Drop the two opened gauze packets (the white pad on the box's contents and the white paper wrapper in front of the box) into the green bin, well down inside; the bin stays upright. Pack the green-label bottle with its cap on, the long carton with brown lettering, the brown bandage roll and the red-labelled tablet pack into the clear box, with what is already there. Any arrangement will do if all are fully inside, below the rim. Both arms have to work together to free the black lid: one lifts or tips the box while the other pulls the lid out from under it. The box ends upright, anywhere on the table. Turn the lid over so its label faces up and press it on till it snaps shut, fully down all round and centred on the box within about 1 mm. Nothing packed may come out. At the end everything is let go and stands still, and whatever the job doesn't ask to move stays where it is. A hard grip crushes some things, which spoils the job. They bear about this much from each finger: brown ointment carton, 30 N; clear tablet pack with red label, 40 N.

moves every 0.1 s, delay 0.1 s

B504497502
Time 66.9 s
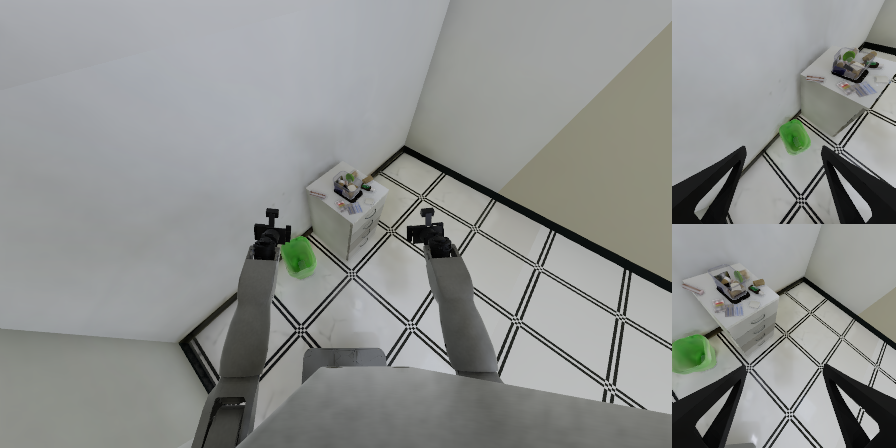C557 R590685366509561579599483501089e582654215 L438683363488559580598518502089e451654212 E500558

R503498501 L498499501 B508494504
R503498501 L498499501 B511490506
R502498501 L499499501 B514488506
L499499501 B515486507
L498499501 B515486508
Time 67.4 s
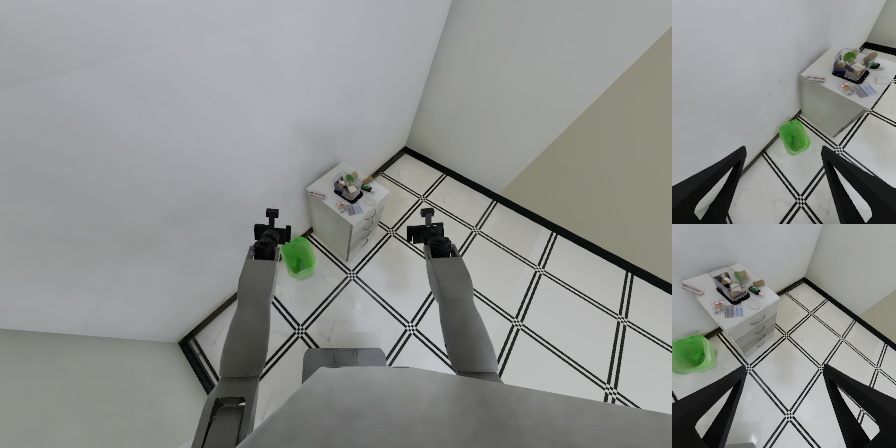C557 R589681366510561579599483500089e579650215 L437679364489559580598518501089e449650212 E500558

B515486507
B515486507
B515487507
B516487507
B516487507
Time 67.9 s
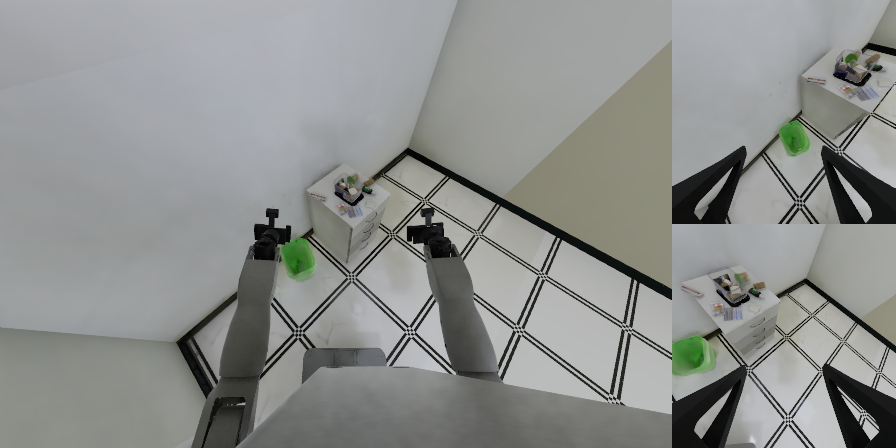C558 R589685365510561579599483501089e580654213 L437683362489559580598518501089e449654211 E500558

B515486507
B515486507
B515486507
B515486507
B515486507
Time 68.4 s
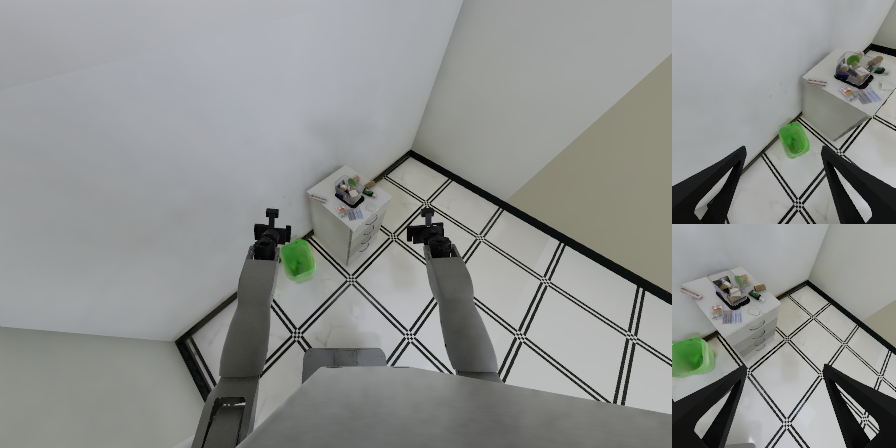C557 R587684367510561579599483500089e577653216 L435682365489559580598518501089e447653214 E500558

B515486507
B515486507
B515486507
B515486507
B516486507
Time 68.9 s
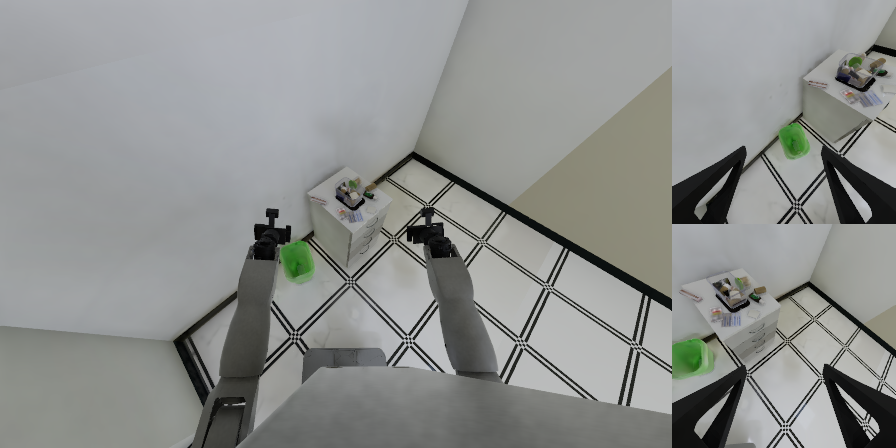C558 R587682362510561578599483500089e576651211 L435680361489559580598518501089e446651209 E500558

B516487507
B516487507
B515487507
B515486507
B515486507
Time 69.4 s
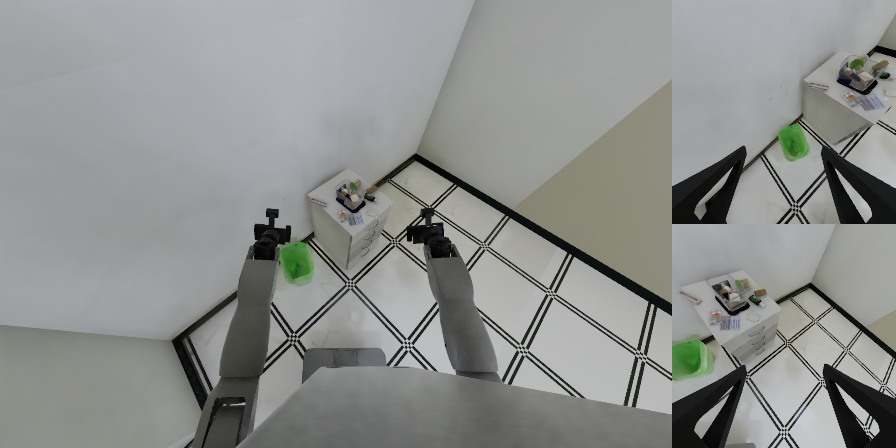C557 R584681363510561579599483501089e575650212 L433679361489559580598518501089e444650210 E500558

B515486507
B515486507
B515486507
B515486507
B515486507
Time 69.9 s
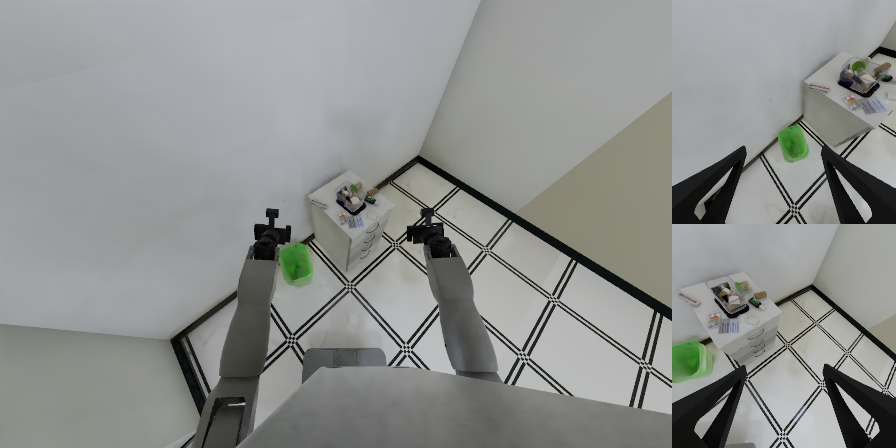C558 R585685362510561579599483501089e576654211 L433683360488559580598518501089e446654208 E500558

B515486507
B515486507
B515487507
B515487507
B515487507
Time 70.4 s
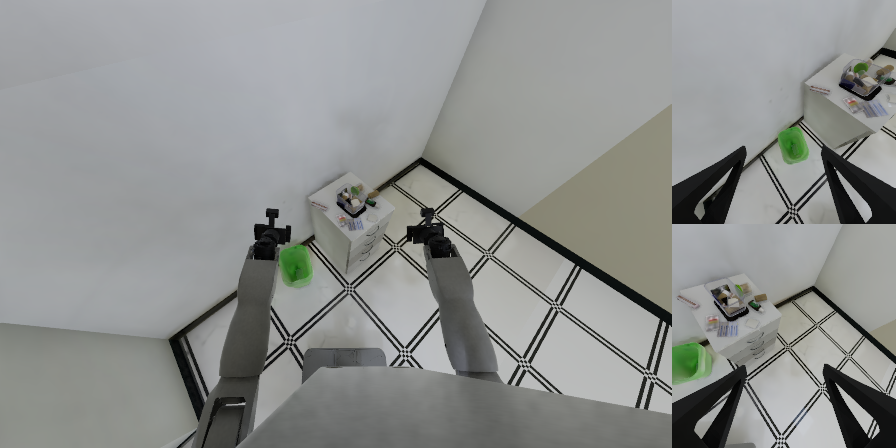C557 R591682366510561579599483501089e582651214 L439680363488559580598518501089e451651212 E500558

B515486507
B515486507
B515486507
B515486507
B515486507
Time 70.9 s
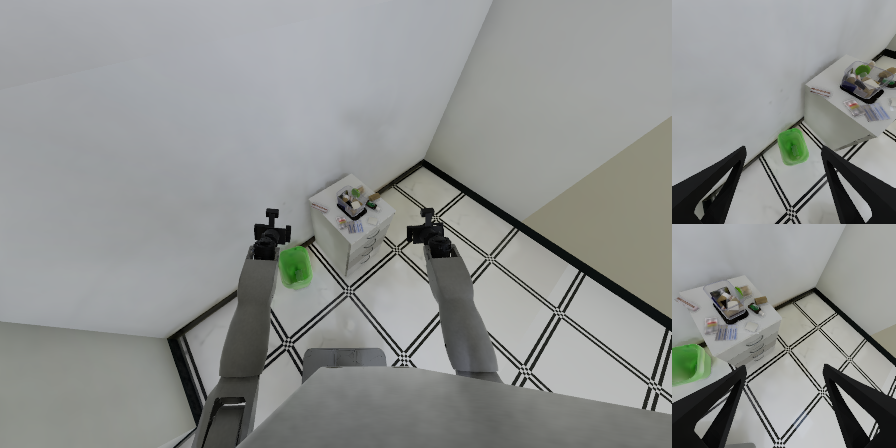C557 R591681366510561578599483500089e581650215 L439679365489559580598518501089e450650213 E500558

B515486507
B515486507
B515486507
B515486507
B515486507
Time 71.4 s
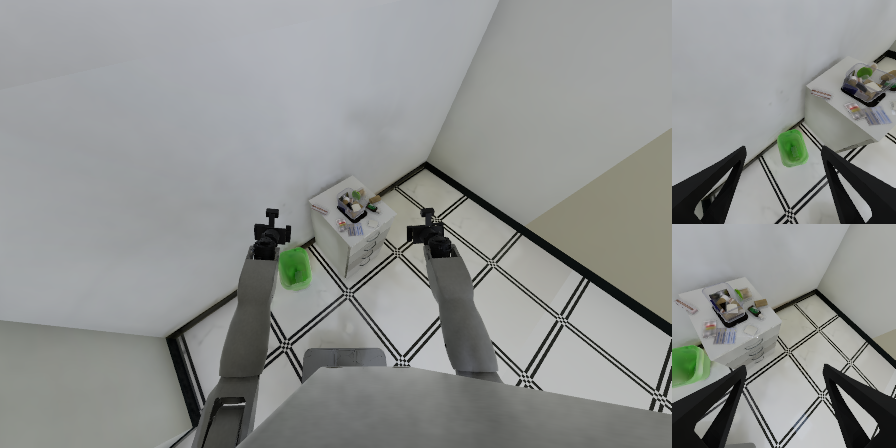C558 R594680360510561578599483500089e584649209 L442678359489559580598518501089e453649207 E500558

B515486507
B515486507
B515486507
B515487507
B515487507
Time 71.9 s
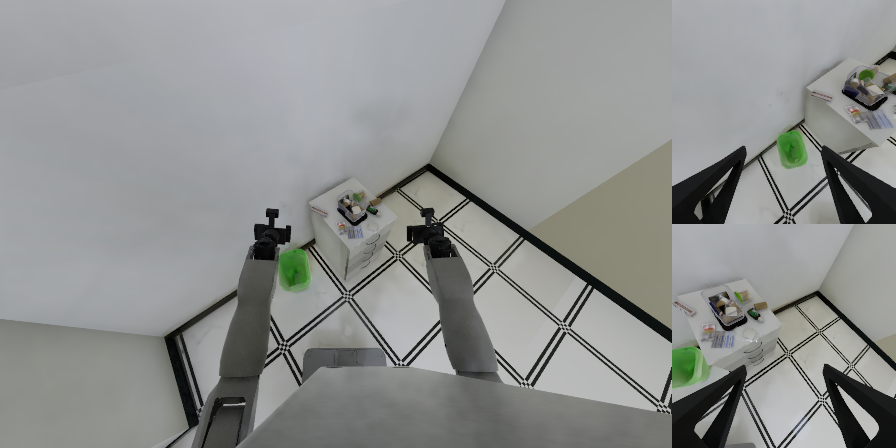C558 R588681365510561579599483500089e579650214 L436679363489559580598518501089e448650212 E500558

B515487507
B515486507
B515486507
B515486507
B515486507
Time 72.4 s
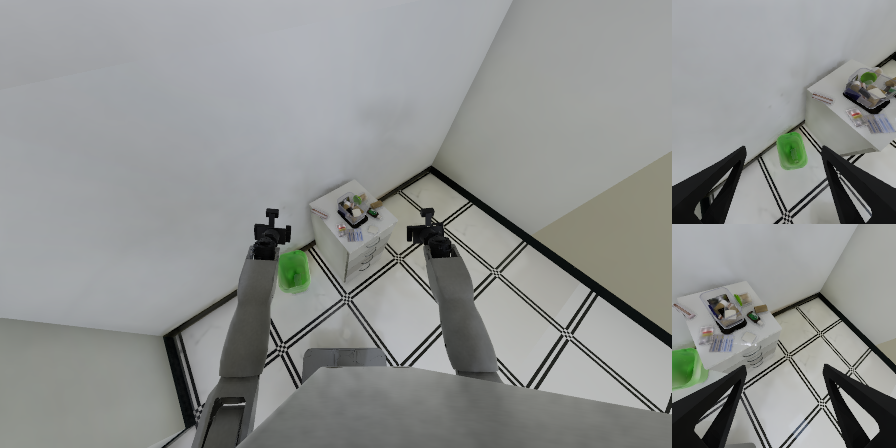C557 R590681366510561579599483500089e580650215 L438679364489559580598518501089e449650213 E500558

B515486507
B515486507
B515486507
B515486507
B515486507
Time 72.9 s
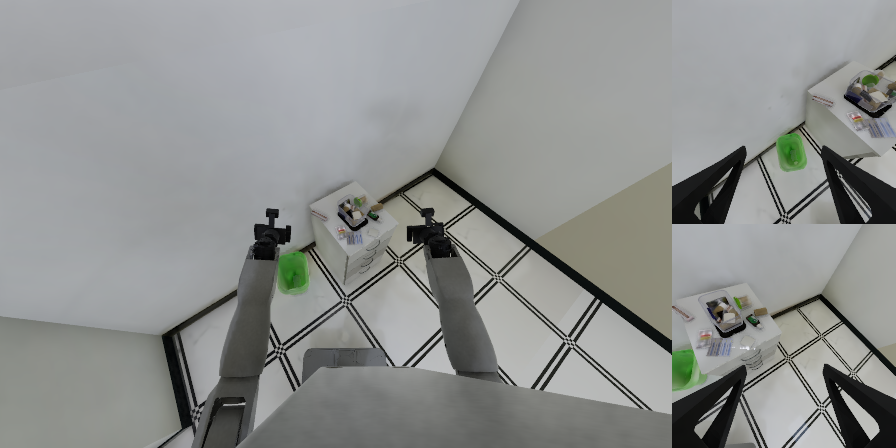C558 R589682364509561579599483501089e581651213 L437680361488559580598518502089e450651210 E500558

B515486507
B515486507
B515486507
B515486507
B515486507
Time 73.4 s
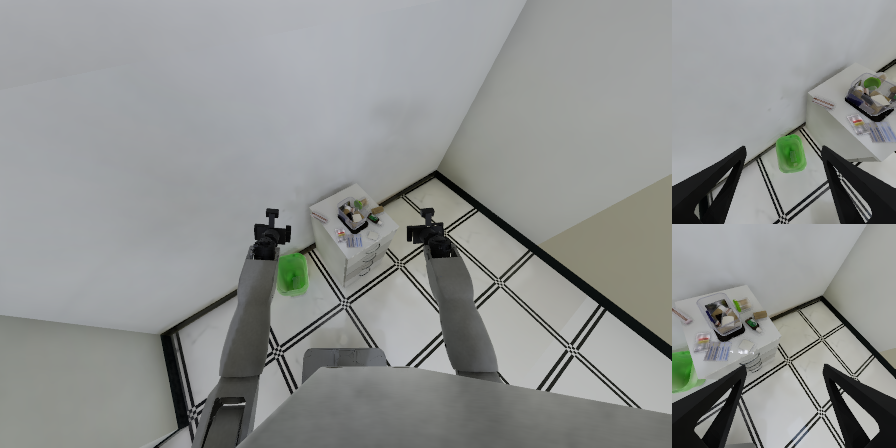C557 R589681366509561579599483501089e581650215 L438679363488559580598518502089e450650212 E500558

B515486507
B515486507
B515486507
B515486507
B515487507
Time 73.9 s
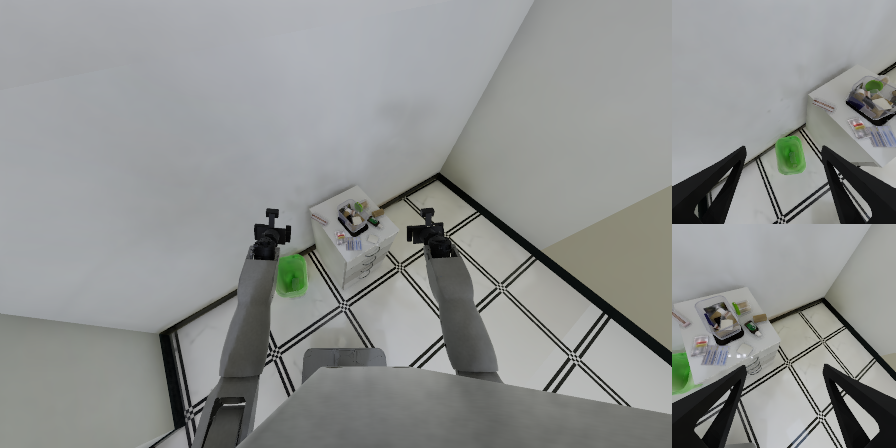C557 R589683367510561579599483501089e579652215 L437680364488559580598518501089e449651213 E500558

B515487507
B515487507
B515486507
B515486507
B515486507
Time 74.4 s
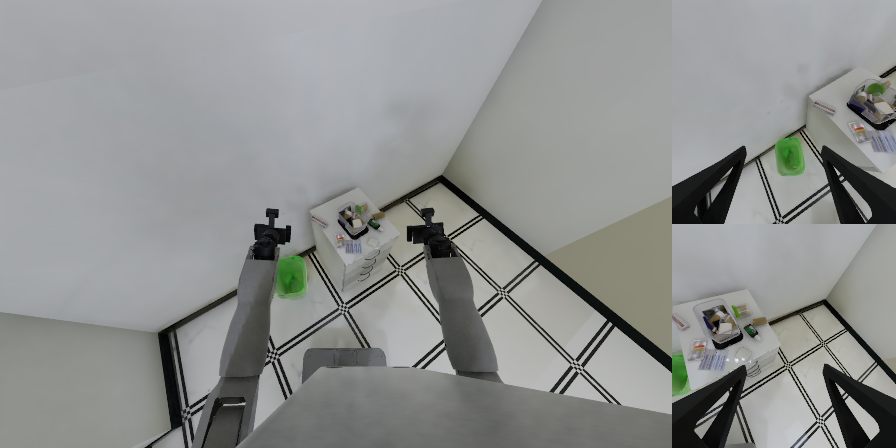C557 R592678361510561578599483500089e581647210 L440676360489559580598518500089e450647208 E500558

B515486507
B515486507
B514486507
B514486507
B514486507
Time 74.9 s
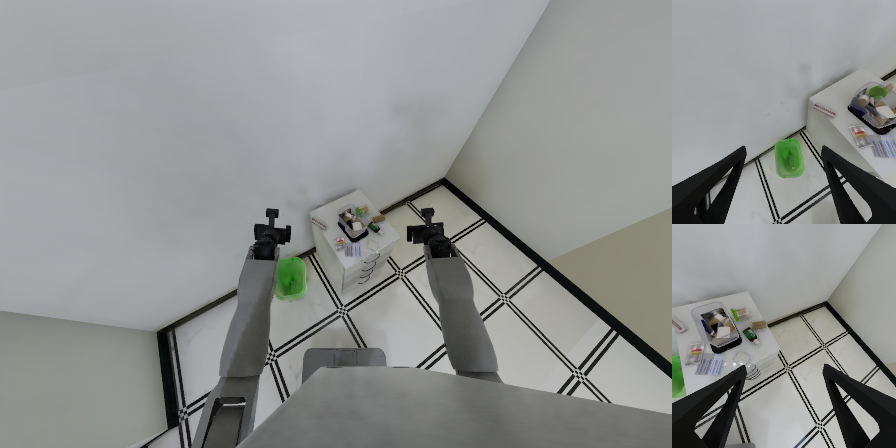C557 R592680366509561579599483501089e584649215 L440678363488559580598518502089e453649212 E500558

B515486507
B515486507
B515486507
B515486507
B515486507
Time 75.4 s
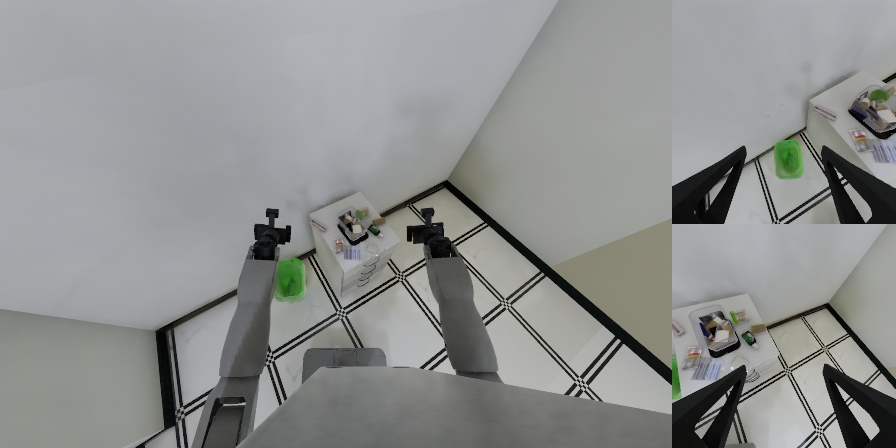C557 R588685363511561578599483500089e578654212 L436683362489559580598518500089e447654211 E500558

B515486507
B515486507
B515486507
B515486507
B515486507
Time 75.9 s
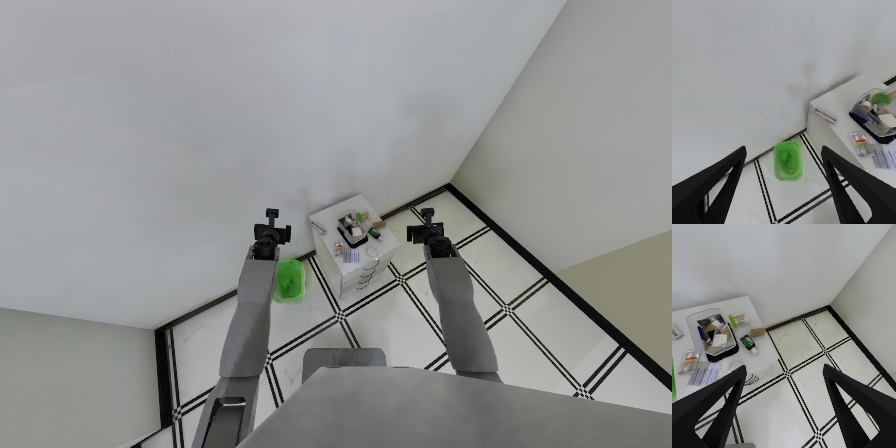C557 R590680366509561579599483501089e582649215 L438678362488559580598518502089e451649211 E500558

B515486507
B515486507
B514486507
B514486507
B514486507
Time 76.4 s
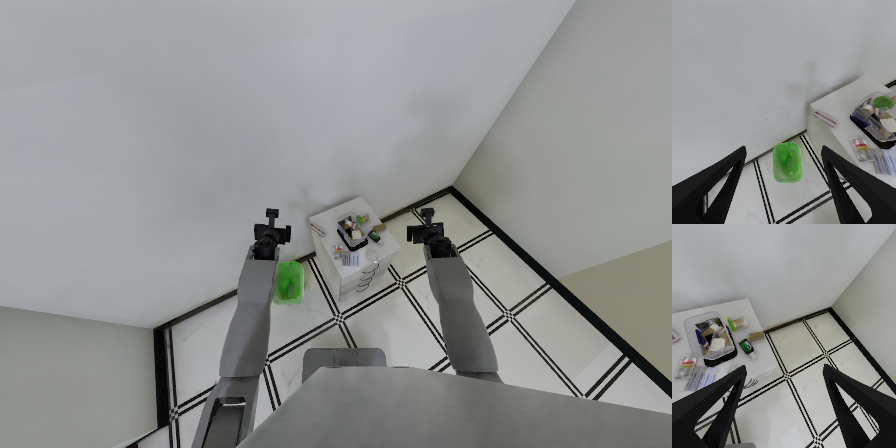C558 R589679363510561579599483501089e580648212 L438677361488559580598518501089e450648209 E500558

B515486507
B515486507
B515486507
B515486507
B515486507
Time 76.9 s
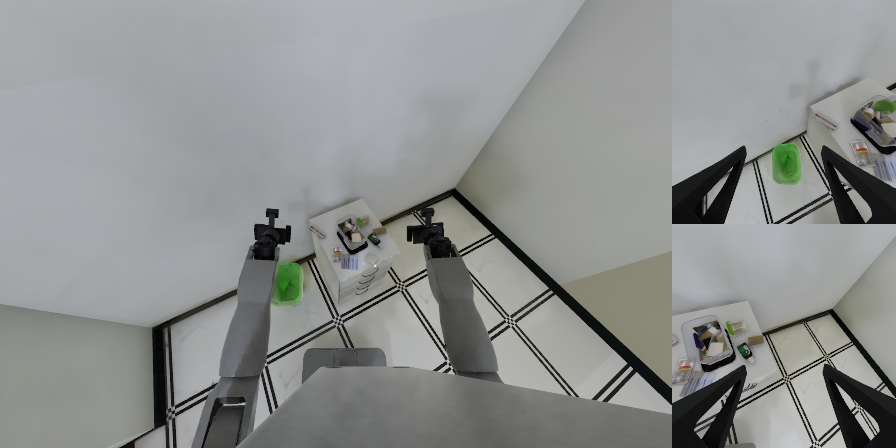C558 R587681365510561579599483501089e578650214 L435679362488559580598518502089e447650211 E500558

B515487507
B515487507
B515486507
B514486507
B514486507
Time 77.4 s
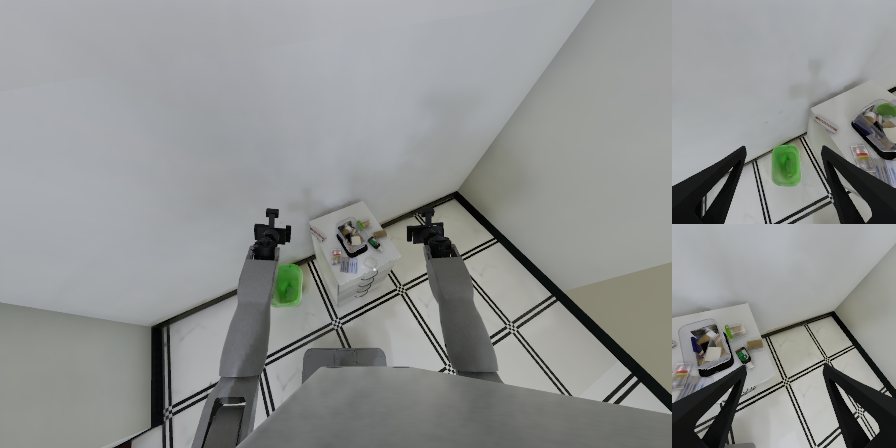C557 R593680366510561579599483501089e584649215 L441678364488559580598518501089e453648212 E500558

B514486507
B515486507
B515486507
B515486507
B515486507
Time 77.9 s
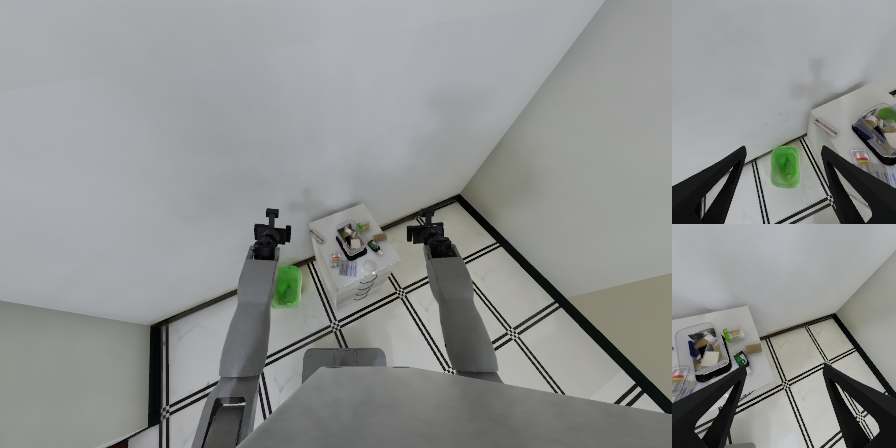C558 R590682362510561579599483501089e581651211 L439680360488559580598518501089e451651208 E500558

B515486507
B515486507
B514486507
B514486507
B514486507
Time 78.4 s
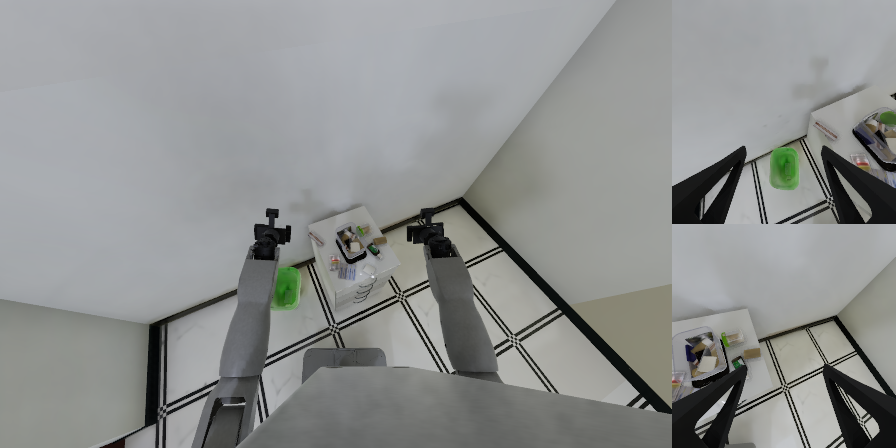C558 R589681364511561578599483499089e576650213 L437679365490559580598518499089e446650213 E500558

B515486507
B515486507
B515486507
B515486507
B514486507
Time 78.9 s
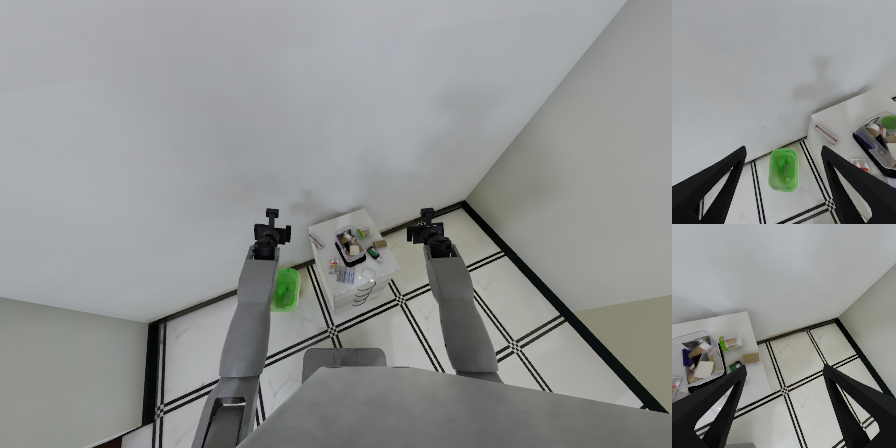C557 R592681363510561579599483501089e582650211 L440679360489559580598518501089e452650209 E500558

B514486507
B514486507
B515486507
B515486507
B515486507
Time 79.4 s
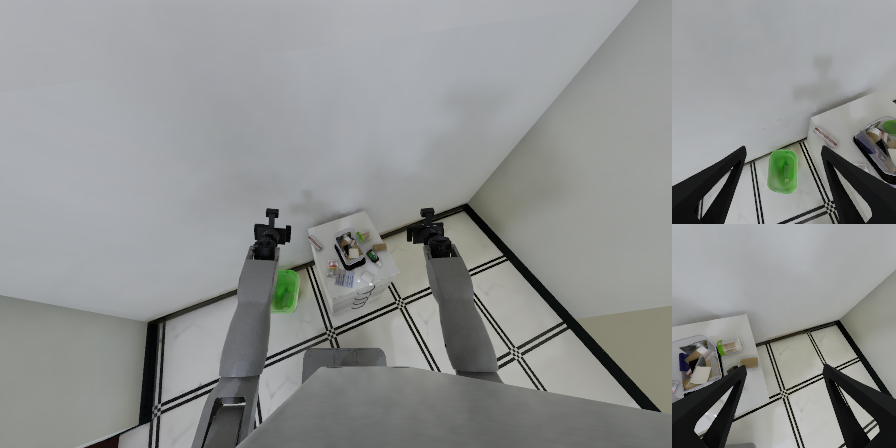C558 R586685367510561579599483501089e577654216 L434683365488559580598518501089e446654213 E500558

B515486507
B515486507
B514486507
B514486507
B514487507
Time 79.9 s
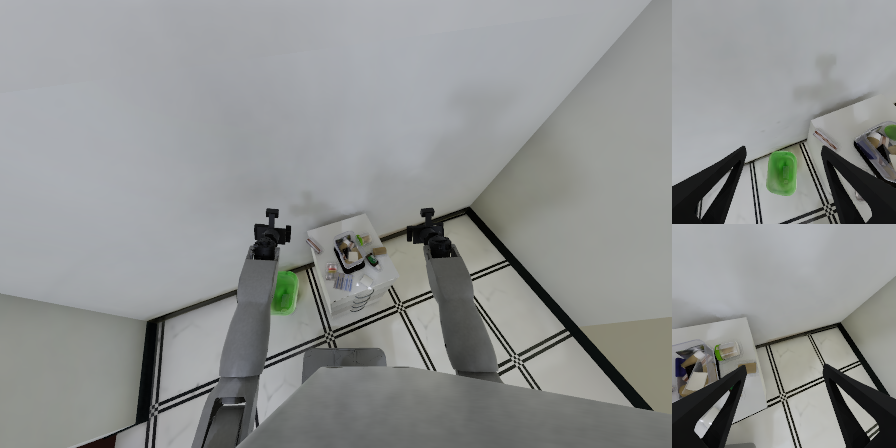C557 R591681365510561579599483501089e582650214 L439679363488559580598518501089e452650211 E500558

B514487507
B515487507
B515486507
B515486507
B515486507
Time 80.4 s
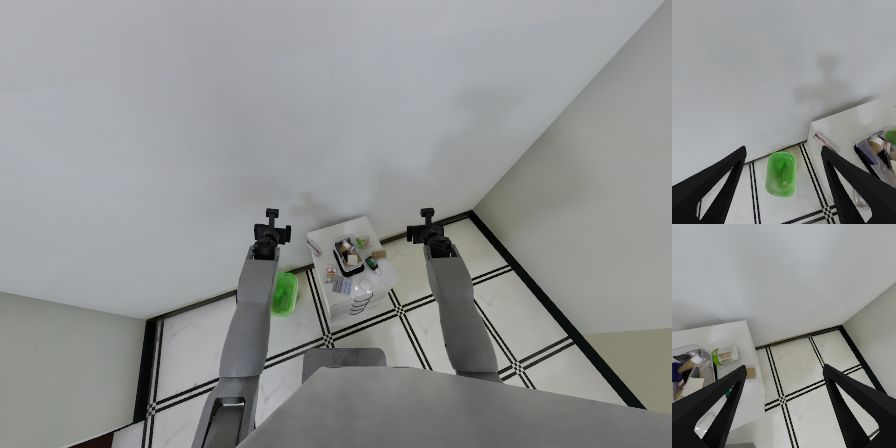C557 R588683367510561579599483501089e579652215 L437681364488559580598518501089e449652212 E500558

B514486507
B514486507
B514486507
B515486507
B515486507
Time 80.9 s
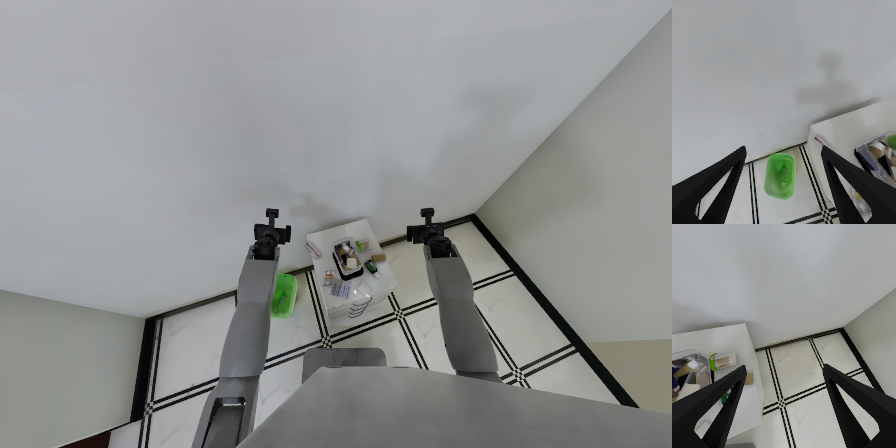C557 R588683364511561578599483499089e576652213 L436681364490559580598518500089e446652213 E500558

B515486507
B514486507
B514486507
B514486507
B514486507
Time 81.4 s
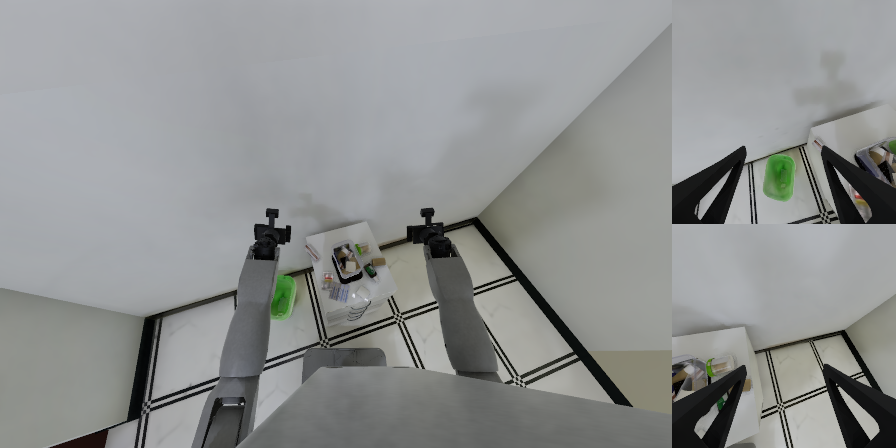C557 R589682366509561579599483501089e581651214 L437680362488559580598518502089e450651211 E500558

B515486507
B515486507
B515486507
B515486507
B514486507
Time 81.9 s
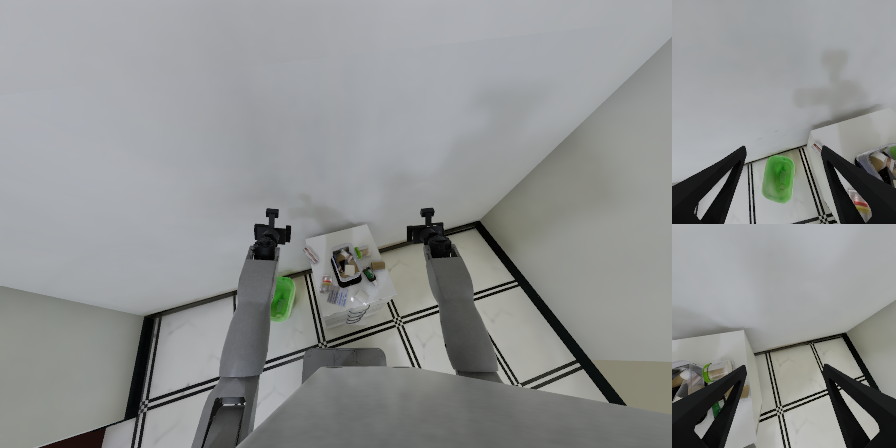C558 R591686367509561579599483501089e583655216 L439684364488559580598518502089e452655212 E500558

B514486507
B514486507
B514486507
B514486507
B514486507
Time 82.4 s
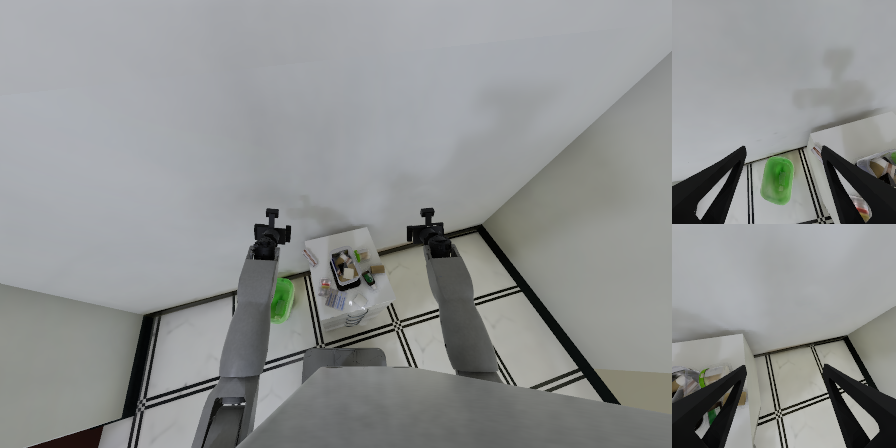C557 R589679364509561579599483502089e581648213 L437677360488559580598518502089e451648209 E500558

B515486507
B515486507
B515486507
B514486507
B510489505
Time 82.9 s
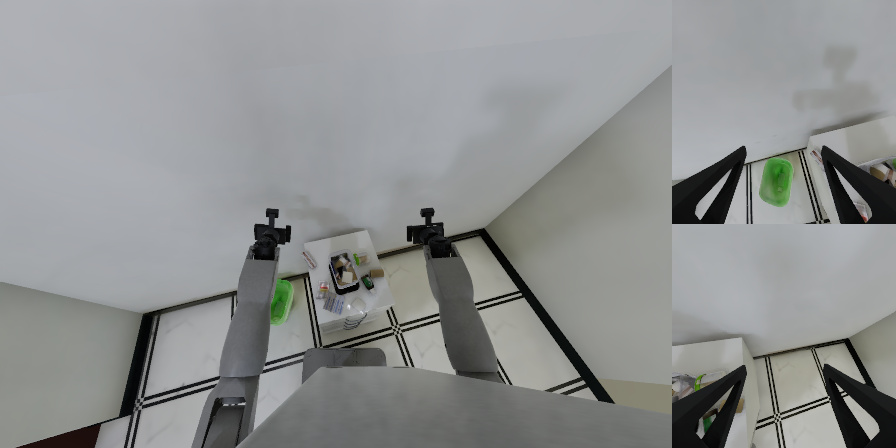C557 R589682366509561579599483502089e581651214 L438680362488559580598518502089e451651210 E500558

B507493503
B503496501
hold
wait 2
R492510491497498506500 L512507496497507501500
R485520482494497513500 L523514491495514502500
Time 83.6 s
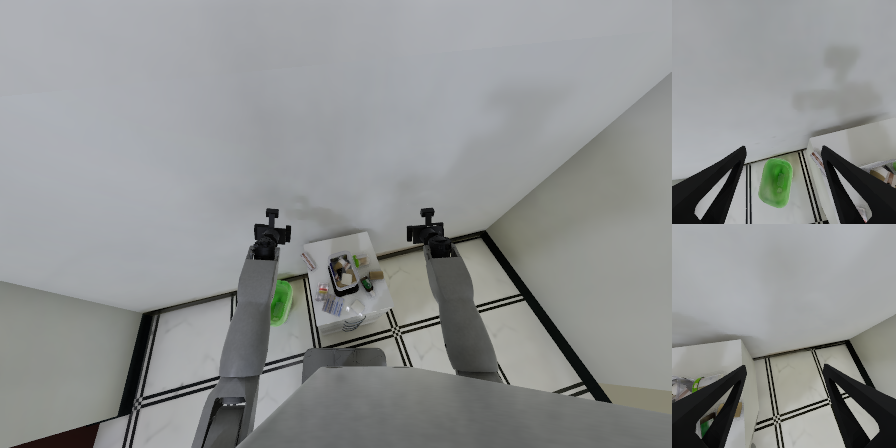C558 R589685363507562578599486502089e582654211 L440683360490560580599517499089e450653208 E500558

R489517484495498510500 L514511492496511503500
R492518482494498509492 L510513491496510503495
R484521480493496513492 L517515490494514503495
R488514486496498510495 L513512493495511502500
R491517484495499509500 L510511493496510503500
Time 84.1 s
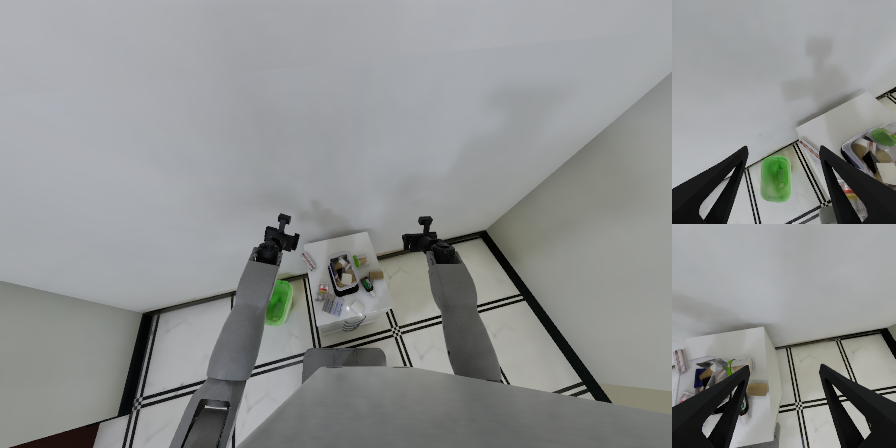C558 R583694354490569572599506508081e582654207 L452690355508567574595519473084e440652207 E500558

R485522479493497513500 L517513492495513504500
R488518484495497510500 L514510494496510503500
R491520482495498509492 L511510494496510503495
R486522480493497513492 L517513492495513503495
R490516485495498509500e508499494 L512510495496511502500
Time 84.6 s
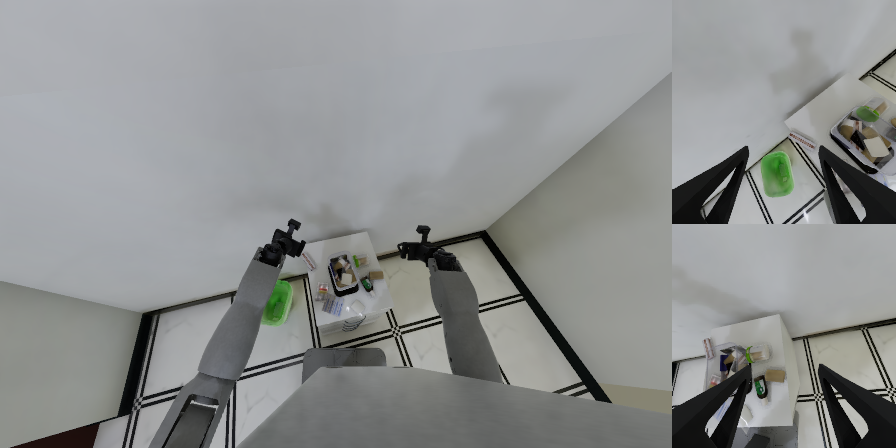C558 R576702346472572564596527512073e582654204 L461696351519573566587519454080e431649209 E500558

R490519483494498509500e510499493 L511510495497510503500
R486522479493496512500 L517513493496514503500
R491517485495497509500 L514509495497511502500
R492520483494498508493 L511509497497510502495
R485521479493497513493 L516511495496514503495
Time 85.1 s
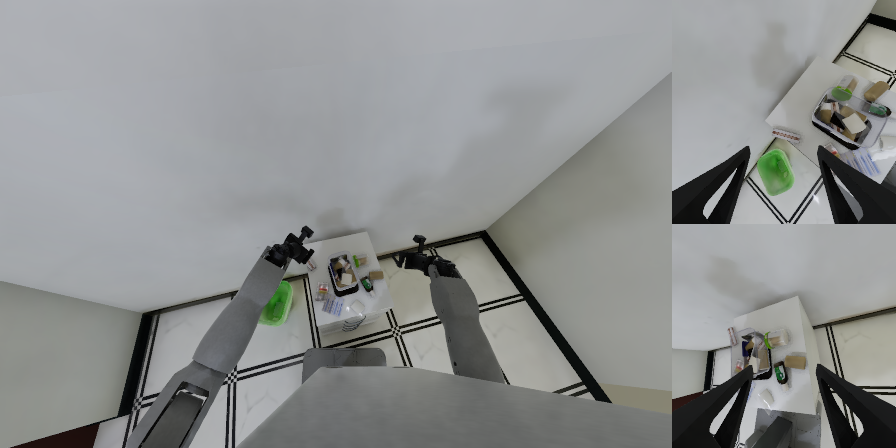C558 R570710338458571556589543513071e585653202 L469702348529577557576517438078e423647214 E500558

R490516485495498510495e511498496 L513509496496511503500
R492520483494498509500e515498496 L512507498497510503500
R489522479494496511500 L517511496496513503500
R493516484495497508500 L513510496497510502500
R491518484494498509492 L514508498497510502500
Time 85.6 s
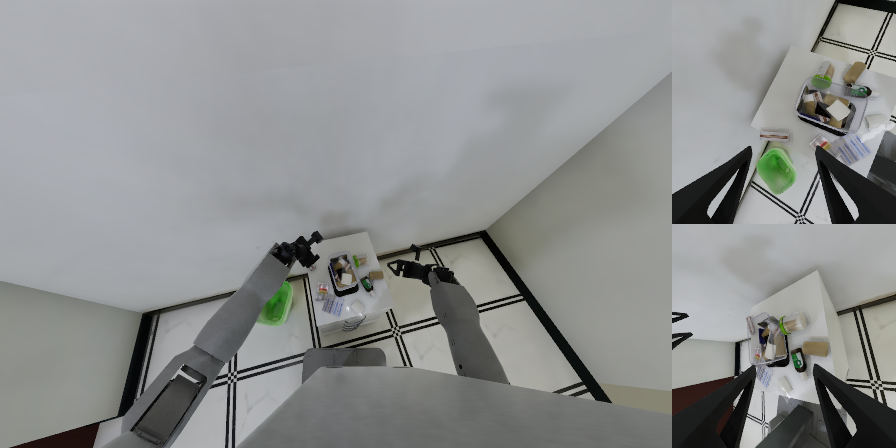C558 R565718329442567546579561511066e589653201 L479708343537583541559513420075e420644221 E500558

R485519481494497513492 L519512494495514502500
R489517485495497509495e515498501 L514508497497511502500
R498509493498499502500e516497501 L513506500498510502493
R506501500 L519512495496514503493
R506499503 L523515492494516503494
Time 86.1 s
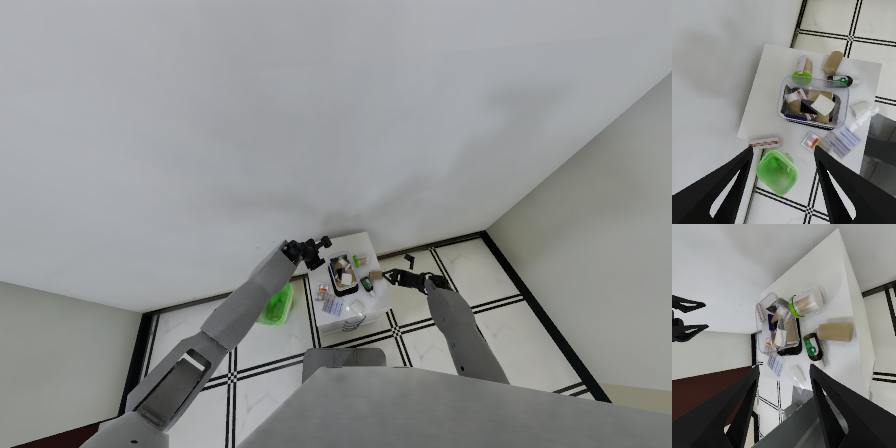C558 R559724323433562540571570510058e593652200 L487715338541587526540508409068e419642229 E500558

R501499502 L520510497496513502500
Re512498501 L518506500497511501500
Re515497501 L511503502499506501500
L509502502499505501500
R504500501 L510505497498506500500
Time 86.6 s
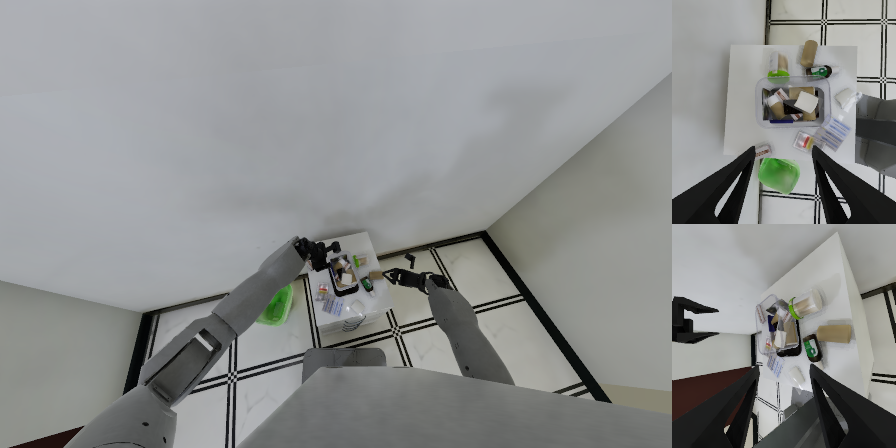C558 R560723324433562540571570510058e596651201 L494718337542589515525504403067e421641238 E500558

L511507495498506500500
R498501499e514497501 L510504498499505500500
Re517496501 L509503499499504501500
R502500499 L509502499499504501500
R505499502 L509502499499504500500
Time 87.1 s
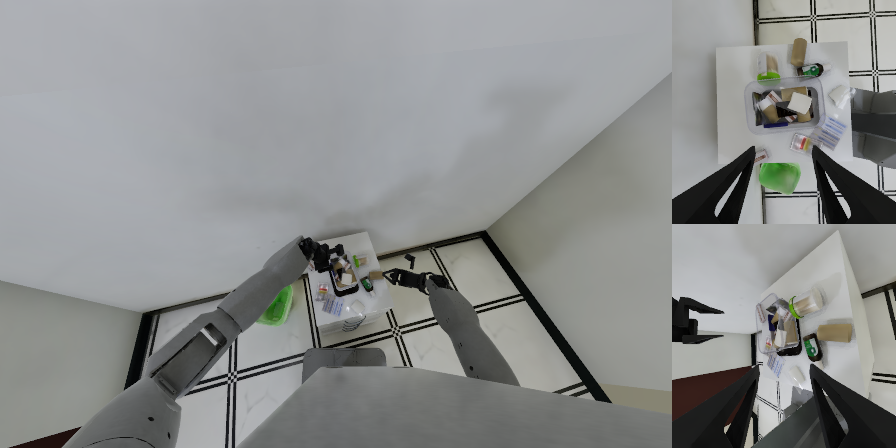C558 R560724324433562540571570510058e600650201 L497721335542590508517501401067e422641240 E500558

L508502499499504500500
R497500499e511497502 L505502500
R498500499e511497502 L503500501
R501501499 L503499501
R503500501 L503500500
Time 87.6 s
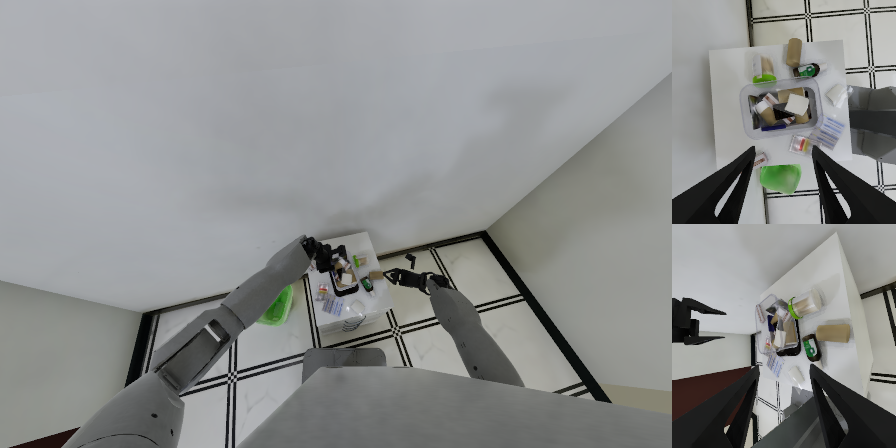C558 R560723324433562540570570510058e602650201 L499722335542590506514500401067e423641242 E500558

L502500500
L502500500
hold
hold
hold
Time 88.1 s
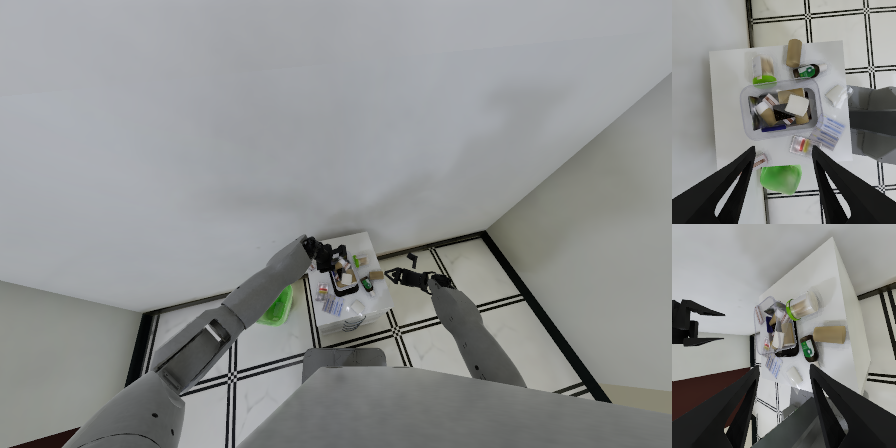C558 R561723324433562541571570510058e602649201 L499722335542590506514500401067e424641242 E500558

hold
hold
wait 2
L510511496499506502495
L519522492498511504495
L525523493498512505500
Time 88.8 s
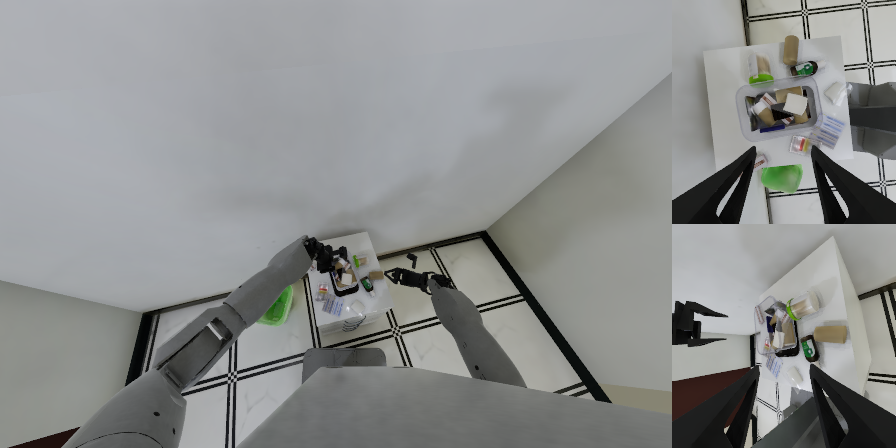C558 R560723324433562541571570510058e603649201 L501727333539592501506499400062e426641245 E500558

L526521496499511504500
L522519498499511504500
L516518499499509504500
L512514499499507503500
L508512500499505502500
